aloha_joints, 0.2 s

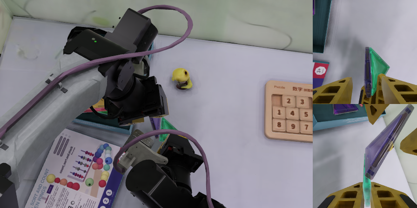R joints 59 85 30 10 41 -28, 263 -7 78, 84 12 -53, 52 -42 74, 5. L joints -24 101 79 -60 19 -40, 297 39 115, -1 -35 -94, 25 -91 34, 32. Camera 56 -2 817, 35 4 -94, 11 -99 0
[-0.415, 1.757, 1.372, -1.049, 0.329, -0.690, 0.34, 1.024, 1.479, 0.525, 0.173, 0.716, -0.485, 0.05]

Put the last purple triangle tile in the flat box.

[-0.416, 1.776, 1.373, -1.042, 0.350, -0.693, 0.34, 1.024, 1.479, 0.525, 0.173, 0.716, -0.485, 0.00]
